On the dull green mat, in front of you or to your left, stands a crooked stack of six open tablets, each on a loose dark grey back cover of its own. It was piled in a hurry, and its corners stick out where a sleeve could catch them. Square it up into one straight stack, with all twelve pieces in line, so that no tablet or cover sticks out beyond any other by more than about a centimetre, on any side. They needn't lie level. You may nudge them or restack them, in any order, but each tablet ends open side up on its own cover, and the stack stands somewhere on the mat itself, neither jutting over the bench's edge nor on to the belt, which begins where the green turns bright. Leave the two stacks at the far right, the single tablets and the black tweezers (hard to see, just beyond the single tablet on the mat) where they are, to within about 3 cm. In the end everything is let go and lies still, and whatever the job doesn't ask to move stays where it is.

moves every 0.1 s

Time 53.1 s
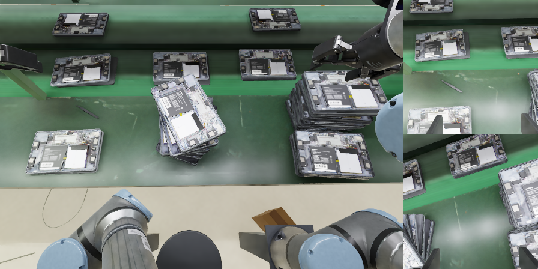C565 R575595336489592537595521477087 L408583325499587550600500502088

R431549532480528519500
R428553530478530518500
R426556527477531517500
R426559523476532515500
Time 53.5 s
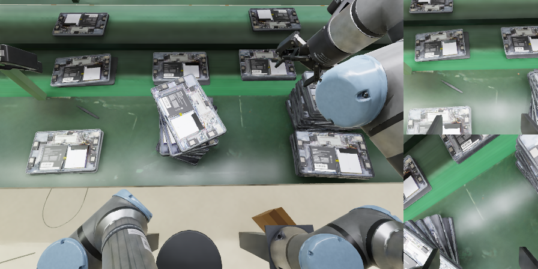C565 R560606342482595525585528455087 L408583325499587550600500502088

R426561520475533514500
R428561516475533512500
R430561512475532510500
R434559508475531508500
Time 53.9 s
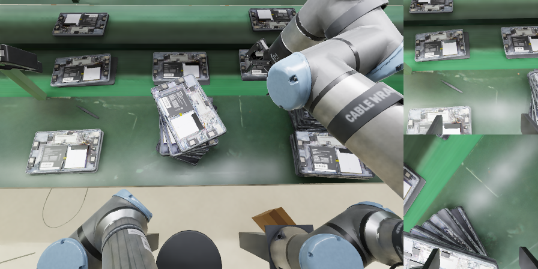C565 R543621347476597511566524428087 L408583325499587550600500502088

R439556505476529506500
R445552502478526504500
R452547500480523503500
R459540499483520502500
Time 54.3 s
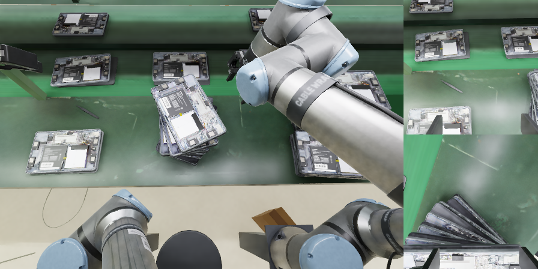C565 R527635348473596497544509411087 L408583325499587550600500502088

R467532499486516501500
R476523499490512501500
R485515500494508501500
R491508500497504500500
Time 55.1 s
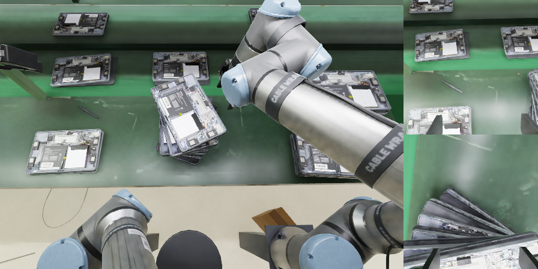C565 R520643347471595490532500405087 L408583325499587550600500502088

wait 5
L501502501500498498500
L502504503499496497500
L504508505499494494500
L506511508498492492500
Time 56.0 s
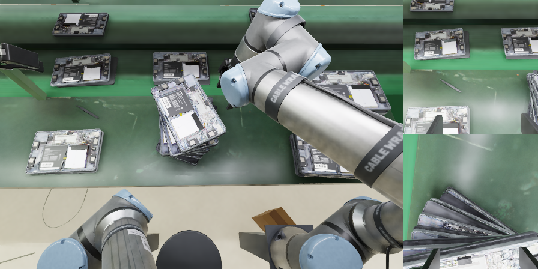C565 R520643347471595490532500405087 L408584325500587550600497505088

L508515510497489489500
L511518512496486487500
L513522514495484485500
L515525515494481483500
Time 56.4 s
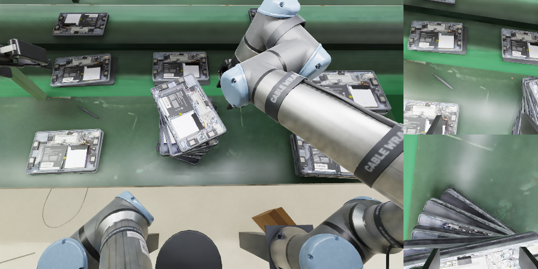C565 R520643347471595490532500405087 L411588328504588547598488515088

L518528516493479482500
L520530517492477480500
L523533517491475480500
L525535517490474479500
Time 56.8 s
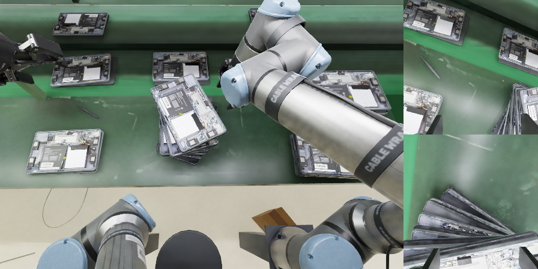C565 R520643347471595490532500405087 L415593331509589544592475531088

L528537517488472479500
L530539517487471479500
L532541516486470479500
L534542515485469480500
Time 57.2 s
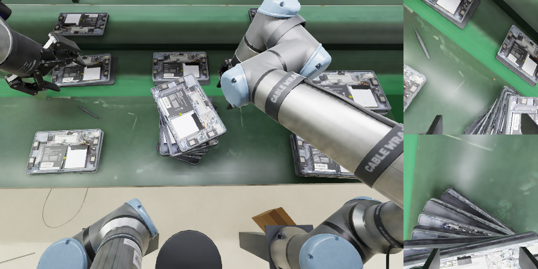C565 R520643347471595490532500405087 L422603336516591537574464557088

L536543513484469481500
L538543511483468482500
L539544509482468483500
L540544508481468484500
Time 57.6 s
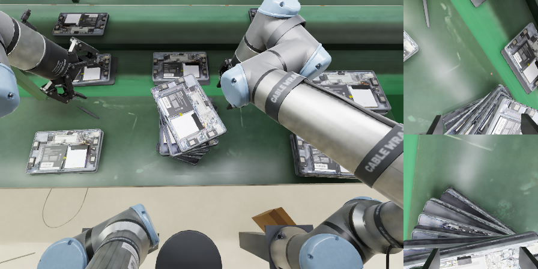C565 R520643347471595490532500405087 L431614339522593529550463579088

L540543506481469486500
L540543504481469487500
L540542502481470489500
L539540500482471490500
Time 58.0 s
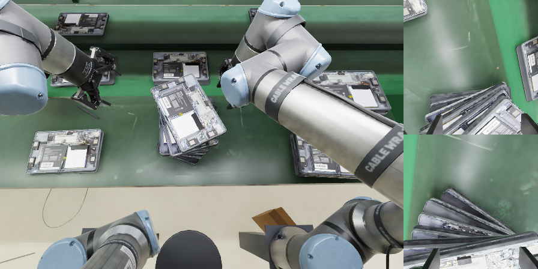C565 R520643347471595490532500405087 L439622340526594522527471592088

L537538498482473491500
L535536497483474493500
L533534496484476494500
L530531495485478495500
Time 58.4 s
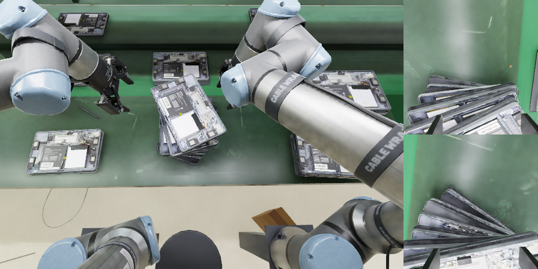C565 R520643347471595490532500405087 L449632340529595514501486599088

L528528495487480496500
L524525495488483497500
L520521495490486498500
L516516496492489499500
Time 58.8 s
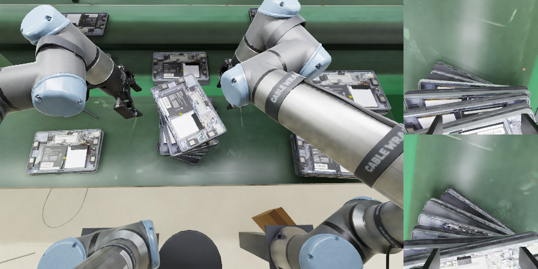C565 R520643347471595490532500405087 L455638339530595508486496599088

L512512497494492499500
L508508498496495499500
L504505499498497500500
L502503499
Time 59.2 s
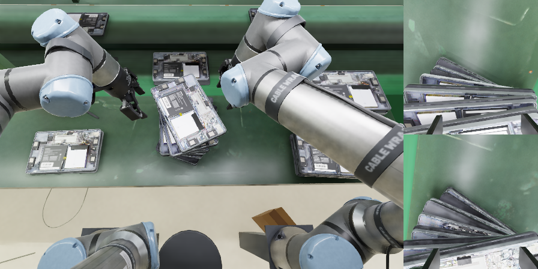C565 R520643347471595490532500405087 L457640338530595506480500598088

L501502500
hold
hold
hold
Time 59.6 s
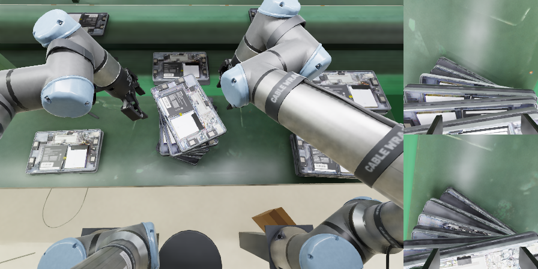C565 R520643347471595490532500405087 L457641338530595506480500598088

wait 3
R500506500499501501500 L501503500
R499512499 L501507500500501499500
R499518499 L502511500
R499522499499501502500 L502514500500501498500
R499524499 L502515501
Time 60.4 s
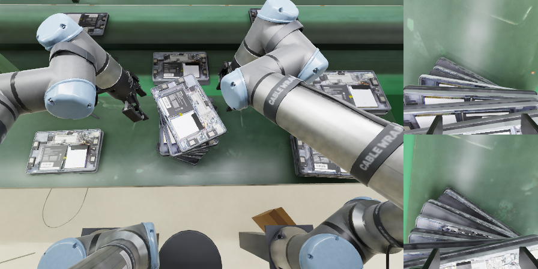C565 R520646347470595490532500405087 L458643338531595506481500598088

R499522499500501502500 L501514501500501498500
R499522499 L501515501
R498523499500502501500 L501515501501502498500
R498524499 L501516501
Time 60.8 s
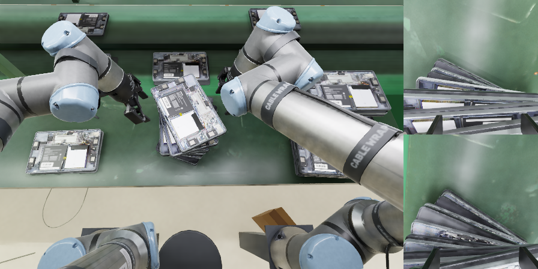C565 R520651347469594490531500405087 L458647338532595506482500598088

R498524499499502501500 L501517501
R498522498 L501515501500501498500
R496521497 L501517501500502499500
R494521496 L501518501
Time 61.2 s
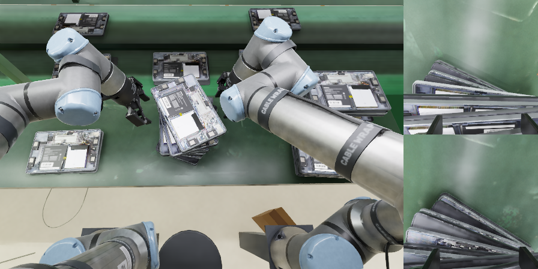C565 R519657347468594490530500405087 L458651338533594506483500599088

R494518496 L501516501500502499500
R491513493 L501516501
R489508489 L502516501500502499500
R490504490 L501513501
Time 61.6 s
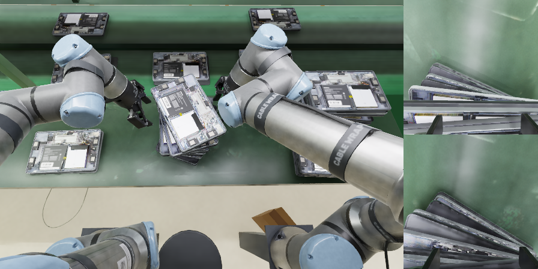C565 R518660345468594490530500404087 L459654339534594505484500599088

R489502487 L501513501
R489500485 L501513501
R490499486 L501512501
R489499484 L502513501500501500500
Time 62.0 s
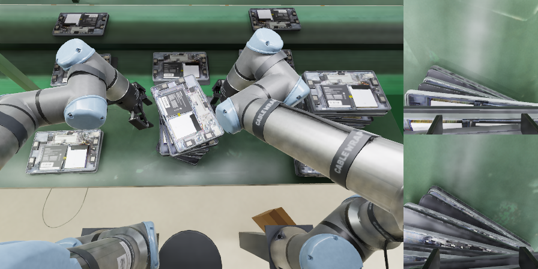C565 R515661342468594490530500404087 L459658339534594505485500599088

R488499483 L502514501
R489499485 L502513501
R490499487 L502512501
R499499494500503501500 L502510501500501500500
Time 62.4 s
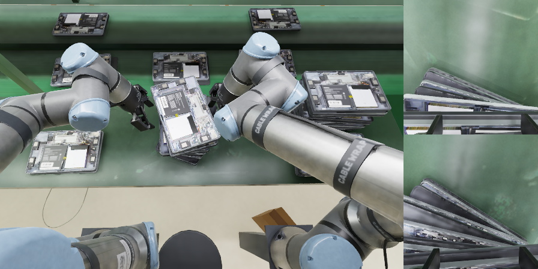C565 R512660338468594490529500404087 L459661339534594505486500599088

R507499500500505501500 L502508500
R508499503500505501500 L501506500
R509505504500508500500 L501504500500502500500
R508511503500510500500 L500504500
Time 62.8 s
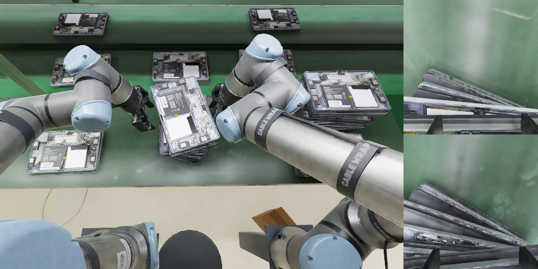C565 R514660338467594491526500403087 L460662339534594504487500599088

R507514502500511500500 L500503500
R506519501500511500500 L500503501
R506521501500511500500 L500503501500502500500
R505521500500510500500 L500503500
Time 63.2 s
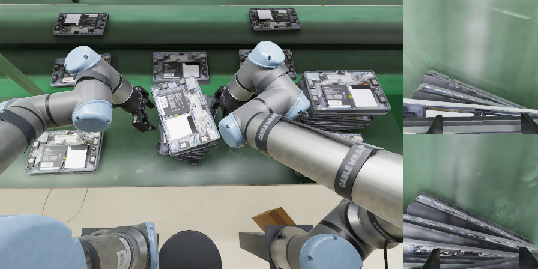C565 R515664339466594494517500401087 L460663339534594504488500599088

R500516497500508500500 L502502503
R495511494500505500500 L503501507
R489506491500503500500 L505500510
R485503488 L506499513
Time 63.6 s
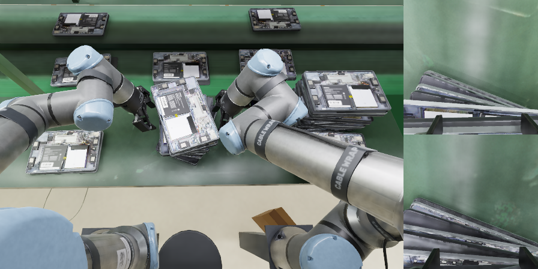C565 R515667338466594496511500401087 L460664340534594503489501599088

R485502489 L505499512
R484500488 L505499513
R483499487 L505499513
R485499489 L505498512
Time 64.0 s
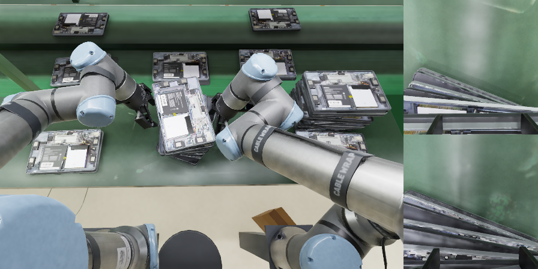C565 R511668335466594496511500401087 L461664343534594503489501599088

R487498490 L504498510
R497498495500502500500 L497498506501502500500
R506499499500504500500 L491499502500504500500
R509503501500506500500 L489505500500506500500
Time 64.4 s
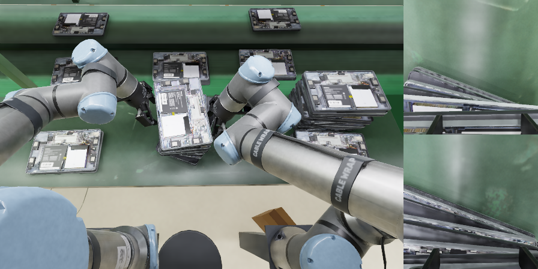C565 R509668333466594496510500401087 L462664345534594503490500600088

R509508502500508500500 L489511500500508500500
R508511502500509500500 L491515500500508500500
R506513501500509500500 L493519501500509500500
R505516501500509500500 L495521501500508500500
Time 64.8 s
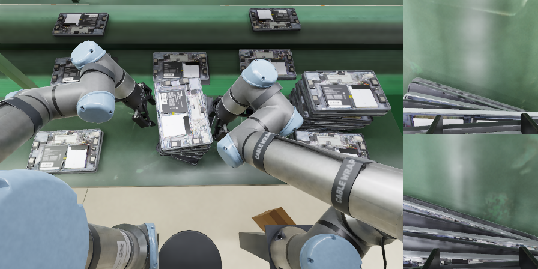C565 R511669333466594499504500400087 L460666344534594501497500600088

R504515500500508500500 L496521501500508500500
R500512499500506500500 L501516505500506500500
R496508498500504500500 L506511509500504500500
R493505497 L509506510
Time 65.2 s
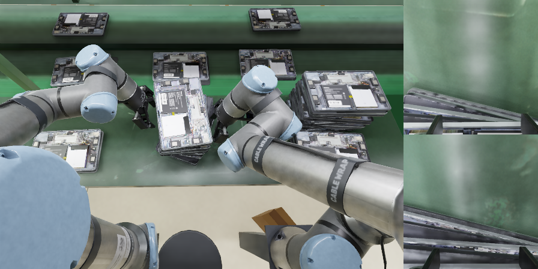C565 R512673333466594501497500400087 L459671345534594498503501600088

R491502496 L513502514
R490501495 L514500515
R490501495 L515500515
R491500496 L513499513
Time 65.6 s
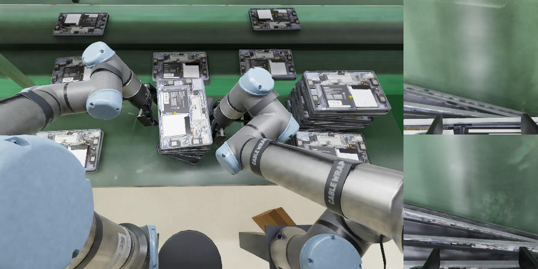C565 R510673332466594501497500400087 L462672348534594498504501600088

R493500497 L510498511
R501500499500502500500 L501498507501502500500
R509500501500505500500 L493499503500505500500
R510500501500505500500 L491499501500504500500
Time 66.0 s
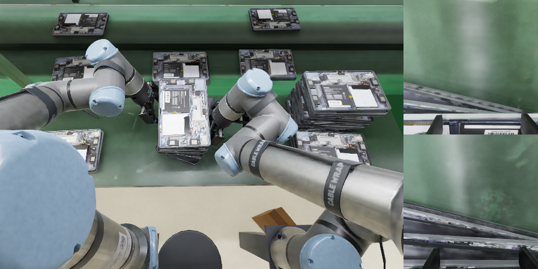C565 R509673332466594501496500400087 L464672350534594498504500600088

R510502501500507500500 L490505501500507500500
R508505501500509500500 L491511501500508500500
R506506500500509500500 L493513502500509500500
R505508500500510500500 L494516502500509500500
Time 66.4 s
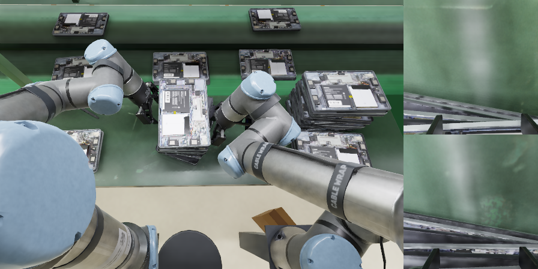C565 R511674332466594504489500401087 L461674350534594496511500599088

R504509499500509500500 L495517502500509500500
R504510499500509500500 L495517502500509500500
R503508499500507500500 L496513502500507500500
R500506499500504500500 L500509504500504500500
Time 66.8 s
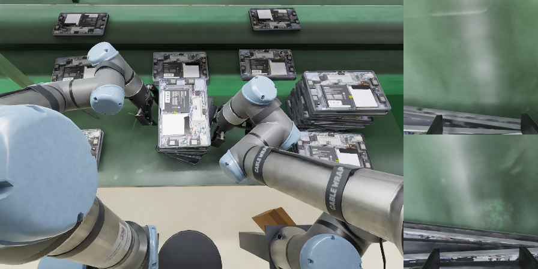C565 R512676332466594506482500402087 L461678350533594493519501598088

R498503498 L504505505
R496502498 L507502506
R495501497 L510501507
R495501498 L510500507
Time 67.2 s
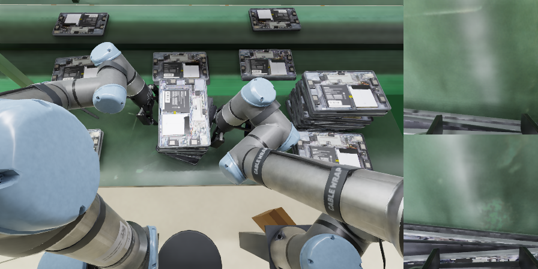C565 R512676331466594507480500402087 L462679351533594493520501598088

R496500498 L508499506
R496500498 L508499505
R497500498 L508499505
R497500498 L507499505
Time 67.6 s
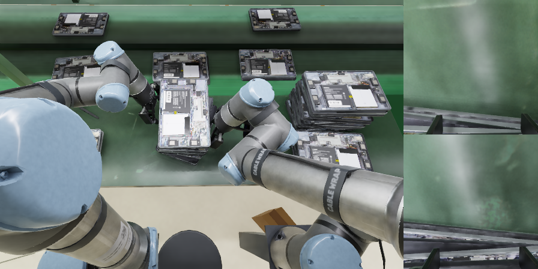C565 R511676331466594506480500402087 L463679352533594493520501598088

R497500499 L507499505
R497500499 L507499505
R497500499 L506499504
R497500499 L506499504
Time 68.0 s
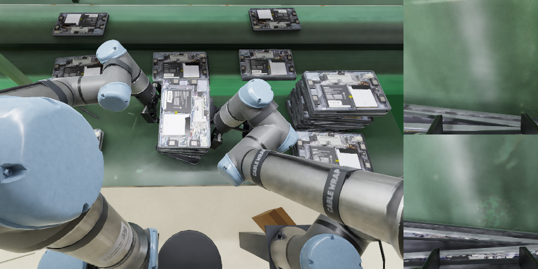C565 R510677331466594506480500402087 L465679353533594493520501598088

R497500499 L505499503
R497500499 L505499503
R498500499 L505499503
R498500499 L505499503
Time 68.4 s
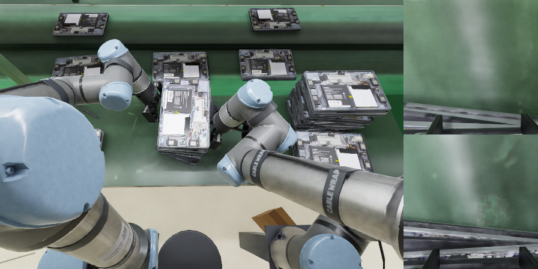C565 R510677330466594506480500402087 L466679354533594493520501598088

R498500499 L505499503
R498500499 L505499503
R498500499 L504499502
R498499500 L504499502
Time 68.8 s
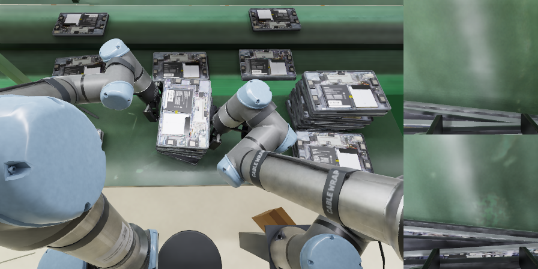C565 R509677330466594506480500402087 L467679354533594493520501598088

L504499502
R499499500 L504499503
R499499500 L504499503
L504499502
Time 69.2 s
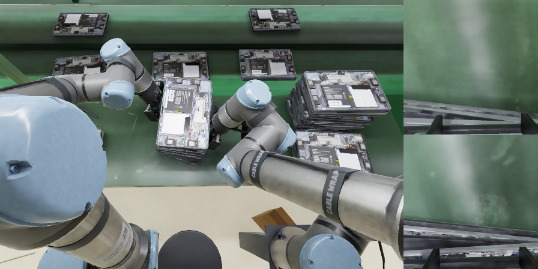C565 R509677330466594506480500402087 L467678355533594493520501598088

L503499502
L502499501
L502499501
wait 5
R504500502500502500500 L494499499500502500500
R509500503 L488499497
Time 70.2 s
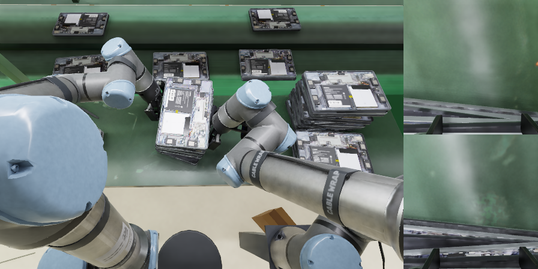C565 R509676330466594507480500402087 L468678355533594493520501598088

R509500503 L488499497
R510507504500504500500 L488503497501503500500
R508513503500505499500 L491507496
R507519503500505499500 L494511496501503500500
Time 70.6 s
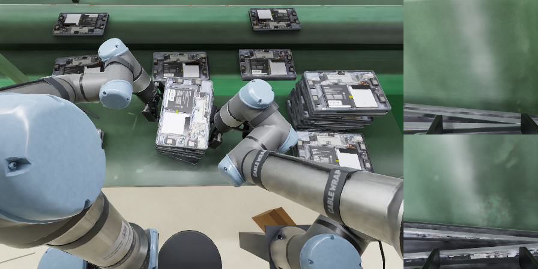C565 R510677331466594508478500403087 L466679354533594492522500597088

R506524503500506499500 L495514496500503500500
R505522502500505499500 L496514496
R504523502500505499500 L497515496500503500500
R504523501499505500500 L498515497
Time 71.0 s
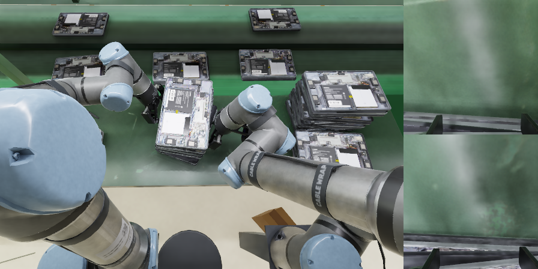C565 R511681332467594510474500404087 L466681354533594492524500597088

R501518499499505500500 L501511498500503500500
R499513496499504500500 L504508499500504500500
R497509493499504500500 L508504499500504501500
R495506490500503499500 L511501500500505501500
